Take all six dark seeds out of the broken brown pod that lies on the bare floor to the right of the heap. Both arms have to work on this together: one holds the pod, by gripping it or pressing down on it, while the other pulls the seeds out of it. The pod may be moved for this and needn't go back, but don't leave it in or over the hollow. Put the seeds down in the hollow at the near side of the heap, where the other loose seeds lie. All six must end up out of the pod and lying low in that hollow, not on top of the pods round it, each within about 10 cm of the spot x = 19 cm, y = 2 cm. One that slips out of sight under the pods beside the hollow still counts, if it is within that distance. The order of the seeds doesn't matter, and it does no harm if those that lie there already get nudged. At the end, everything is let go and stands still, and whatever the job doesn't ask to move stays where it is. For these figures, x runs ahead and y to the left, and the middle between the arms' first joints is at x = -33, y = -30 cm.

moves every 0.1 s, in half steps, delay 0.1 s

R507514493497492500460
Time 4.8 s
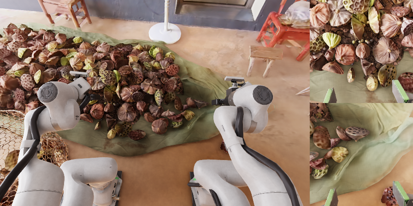C558 R587695373499589546600500502088e575650223 L408688375500585552600501500088e423650223

R513528488496486498460
R523546481492478497460
R526552478490472496460
R529556475490470498460
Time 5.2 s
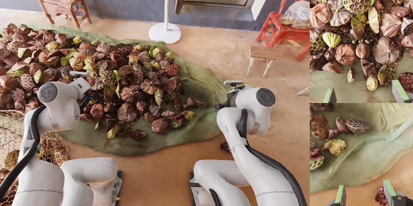C558 R591704369495591541598498517053e577650223 L408688375500585552600501500088e423650223

R530554477490470498466
R529556475489472497476
R529556475489472497486
R529556478489472497500
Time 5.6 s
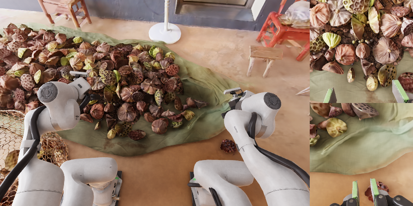C558 R598716363489594531592498539019e582648225 L408688375500585552600501500088e423650223

R530556477489470497500
R530556477490470496500
R530556477490472498500
R530556477490472496500
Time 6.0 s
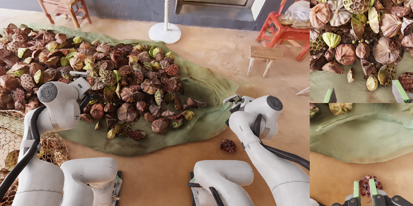C558 R604728357486597521581499558019e585645228 L408688375500585552600501500088e423650223

R530556477492472491500
R530556480495472491500e519490515
R530558477495470491500e519492515
R532558478495470491500
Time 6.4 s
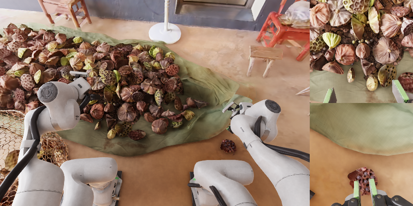C558 R610740352488599512566499575019e588642233 L408688375500585552600501500088e423650223

R530556480495472491500
R530558477495472491500
R532558475495472491500
R519534488497484494500
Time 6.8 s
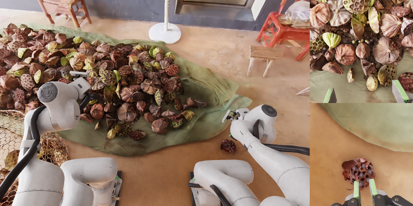C558 R616752347493600505548499588019e590639238 L408688375500585552600501500088e423650223

R517530492497488494500
R519530488497482494500
R520540484497482494500e516490520
R511520495500490497500e515500507
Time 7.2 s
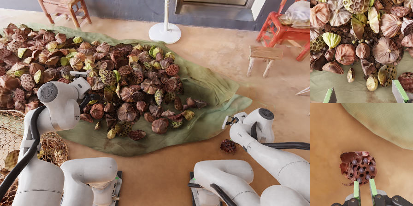C558 R620759344496600503538499593019e592636242 L408688375500585552600501500088e423650223

R507516496499492499500
R509516495497492497500
R512520492497492497500
R509514497500494497500
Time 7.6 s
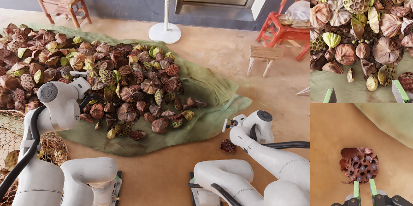C558 R621762343498600501532500595019e593635244 L408688375500585552600501500088e423650223

R507512496500494497500
R506514494499494499500e514502503
R506516494499494499500e515502505
R509512497499494499500
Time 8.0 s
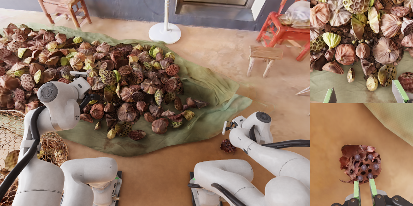C558 R622765341499600500528500596019e594635246 L408688375500585552600501500088e423650223

R507506499
R503502500
R501500501
hold
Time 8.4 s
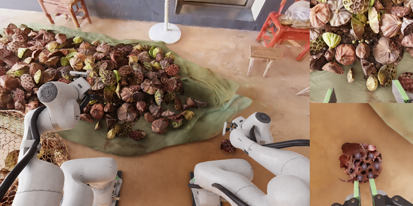C558 R623765341500600500526500596019e596634248 L408688375500585552600501500088e423650223

hold
R500514503
R498526504500504500500
R497540506501506499500
R496542507500506497500
R496538504500506500500
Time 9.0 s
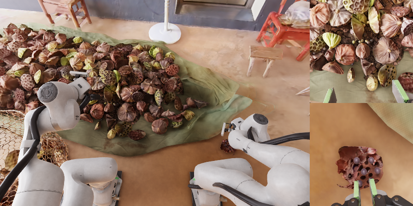C558 R622772342500600500530500595019e597631255 L408688375500585552600501500088e423650223

R498520504e513494531
R503514503e514500517
R503516500
R500520500
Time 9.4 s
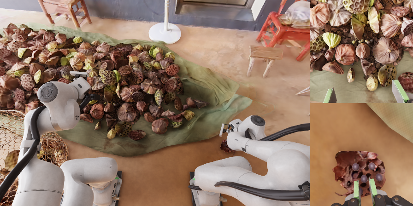C558 R622776342499600500531500595019e599629263 L408688375500585552600501500088e423650223

R501518501
R501514501
R501514501
R500514500
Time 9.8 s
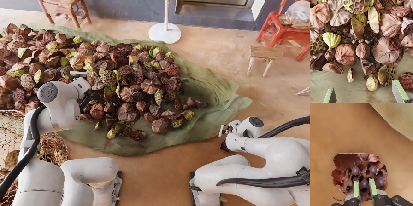C558 R622779342500600500531500595019e600628269 L408688375500585552600501500088e423650223

R499512501e508500517
R500504503e510502502
R501500501
hold
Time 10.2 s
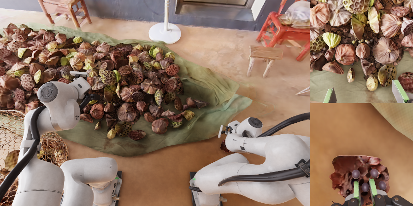C558 R622781342500600500531500595019e601628272 L408688375500585552600501500088e423650223

hold
hold
R500500500500500500481
R500500500500500500481
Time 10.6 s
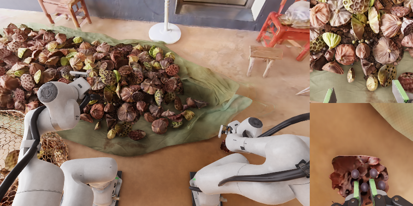C558 R622781343500600500531500595016e601628272 L408688375500585552600501500088e423650223

R500502500500500500484
R500502500500500500489
R500492500500500500489
R500482500499500499489
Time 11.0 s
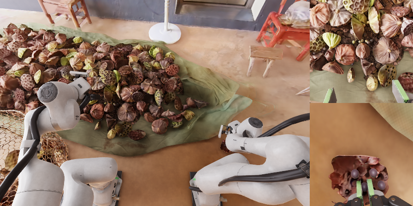C558 R622781343500600500531500595011e601629268 L408688375500585552600501500088e423650223

R500458500e501526402
R499442499e497538378
R494430500501504501490
R489430503500506500490
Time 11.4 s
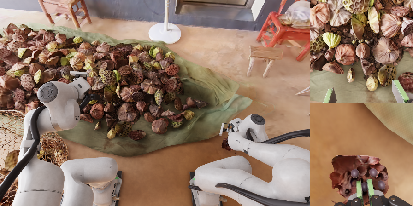C558 R622770343500600500533500595011e601634253 L408688375500585552600501500088e423650223

R481440507
R471446511499512499490
R460448516500520500490
R451446519500520500490
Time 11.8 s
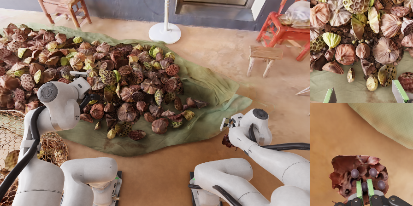C558 R617758345501600500541500591011e598639241 L408688375500585552600501500088e423650223

R469466511500512500490
R469466511500512500490
R460458516500518500490e510516485
R454452519500518500490e513518485
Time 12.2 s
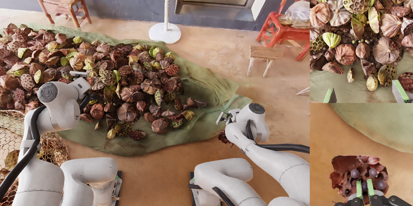C558 R609750348501600501552499586011e597641237 L408688375500585552600501500088e423650223

R453458514500518500490
R449462516500520500490
R437464515499522499490
R436470514500522500490
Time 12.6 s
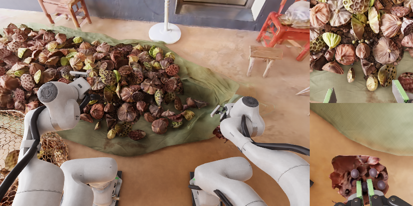C558 R599742352501600501564499577011e599643236 L408688375500585552600501500088e423650223

R433478511500520500490
R432482510500520500490
R429490510499520499490
R429496510499520499490
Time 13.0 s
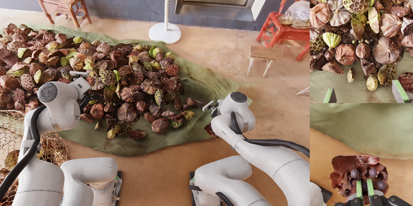C558 R585739354502600501576498566011e599641239 L408688375500585552600501500088e423650224

R429500510500520500490e506482530 L506508500497502494461
R429498510500520500490e505484528 L513518502493504487461
R429498507500520500490 L520530503491508479463
R429498510501520499490 L522532506488510476473
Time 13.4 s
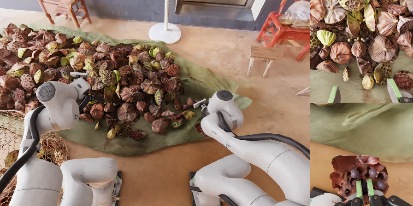C558 R570739355503600500585498553011e600637245 L410692375508587548600492498067e420648225

R429500510501520499490 L524532505489512474482
R429500510500520500490 L522530506488512476491
R429500510500520500490 L523532503489510474500
R429498512500520500490 L521532505488510476500
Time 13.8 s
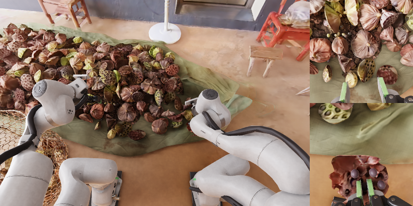C558 R556739357503600500592497539011e597632253 L415699376528588539596473492048e412643231

R428498511500518500490 L524532505489510474500
R429498512500518500490 L524532505489510474500
R429500512499520499490 L522532506489510474500
R430500514499520499490 L521532505488510476500
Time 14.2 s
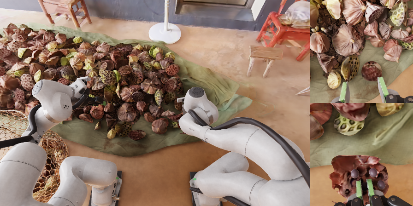C558 R542739360504600500597496525011e592627262 L420706376547583529588454488049e405639239

R427500517500518500490 L522532506488512476500
R429500518500518500490 L522532506489512474500
R430500517500518500490 L522532506489510474500
R429500518499518501490 L520532506489510474500
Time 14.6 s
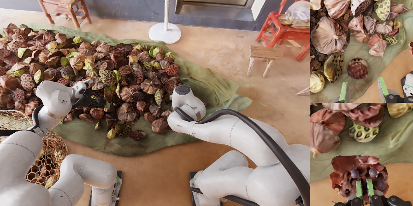C558 R527739363505600500599495511011e584624272 L425714377564575518577438487049e398634250

R430500517499518501490 L522532506488510476500
R430500517499518499490 L521532508487510474500
R429500518499520499490 L522532506489510474500
R427500517499520499490 L520532506489510474500
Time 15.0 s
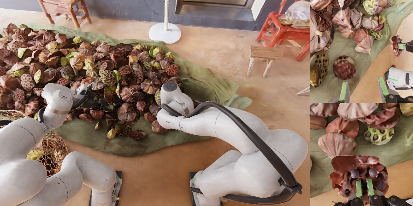C558 R513739367505600499600495496011e576622281 L430721377578563506563423488049e394629265

R430500517499518499490 L520532506489510474500
R430498514500518500490 L520532509489510474500
R430500514499518501490 L521532510488510476500
R430500514497518500490 L521534508488510476500
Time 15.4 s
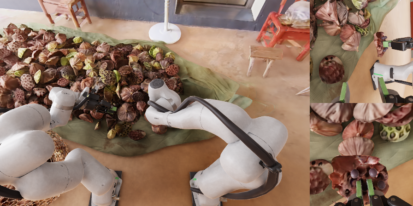C558 R499739371505600498598495482011e568622290 L435728377588547495547412492049e401626286

R429500512499512499490 L518528505489508477500
R455498505 L513518507495506486500
R459498503500502500490 L517518506496506484500
R448498506 L524520502493506481500e582546607
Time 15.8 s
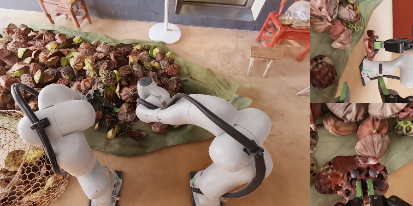C558 R489739373505600498597495476011e561624297 L440732378593534487534406495049e422628314

R423500509 L525532501492506480500
R431504505 L534528504497504491500
R448500506 L530520502
R458498502 L524512496
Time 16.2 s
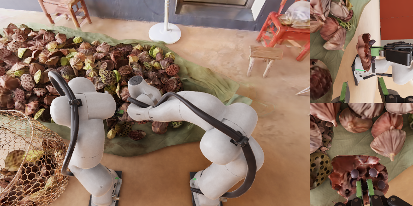C558 R475739374505600498597495476011e555626302 L446738378595526483526404498049e432634327

R475500499 L514508498
R479500501 L513510502
R479498501 L514508500
R473500501 L516510499
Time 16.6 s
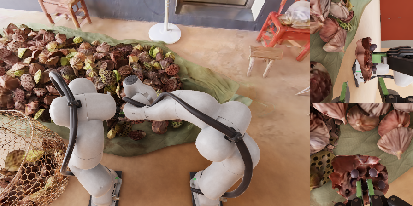C558 R470739375505600498597495476011e552627304 L449740377595526484526404498049e433634326

R480502499 L513510499
R483500500 L510508499
R483498500 L510508499
R482500498 L510508499
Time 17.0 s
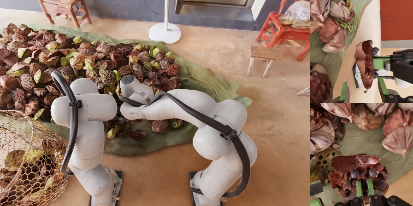C558 R467739375505600498597495476011e550628306 L451741377595526484526404498049e433634326

R482502498 L510508499e494498497
R487500498 L506504500e493498498
R494500497
hold
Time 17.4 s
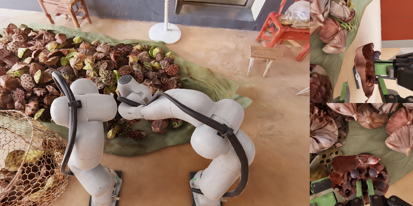C558 R465739375505600498597495476011e549629307 L453742377595526484526404497049e433634326

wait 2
L510504499
L520506498499498501500
L526508498
L526506498499496501500
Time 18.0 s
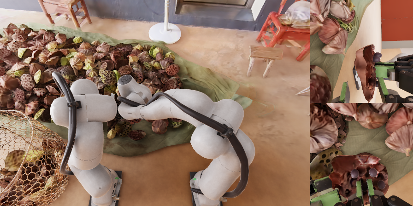C558 R465739375505600498597495476011e549629307 L456743376595527484527404498049e434633325

L517504500
L513502499
L506502500500500500460
L503500500500500500460
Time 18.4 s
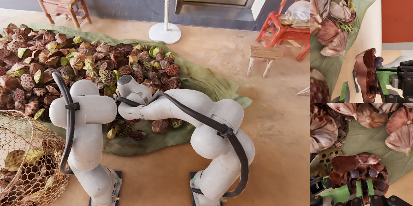C558 R465739375505600497597495476011e549629307 L458743376595527486527404499046e434632323

L503500500500500500460
L503502500500500500464
L501502501500500500473
L501500501500500500475
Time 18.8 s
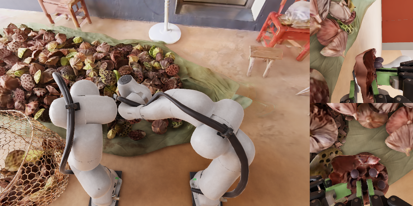C558 R465739375505600497597495476011e549629307 L459743376595527485527404499026e434632323

R499492501 L501500501500500500475
R499486501 L501500501500500500475
R499480501
R497480500
R501484499
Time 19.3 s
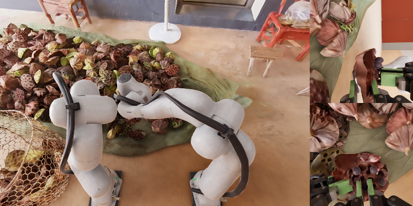C558 R464736375505600497597495476011e550629306 L459743376595527485527404499026e434632323

R501484499
R503484500
R503484500
R503492500
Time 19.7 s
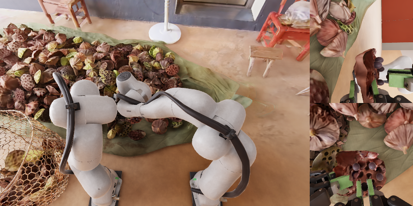C558 R465733375505600497597495476011e550628306 L459743376595527485527404499026e434632323

hold
hold
hold
R495496515503502503490 L489502500500500503490
R489494532508502506490 L480504499501500507490
